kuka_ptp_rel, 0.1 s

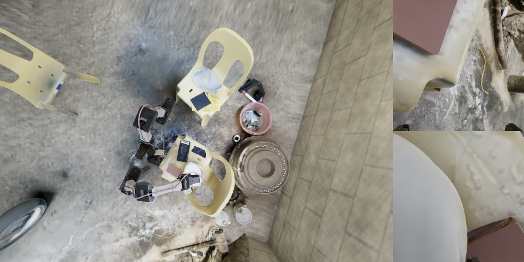R joints 32 126 94 -63 11 77, 355 -108 127, 4 -20 -98, -70 -70 12, 7. L joints -88 103 37 17 -39 -108, 120 -71 131, 65 -48 -59, 26 -59 77, 44. Camera 309 198 1494, -2 4 -100, 90 43 0

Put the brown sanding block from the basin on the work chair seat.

R: PTP_REL {A1 0.01, A2 0.00, A3 -0.21, A4 0.25, A5 0.00, A6 0.00}
R: GRIP(0.0)
L: GRIP(45.2)
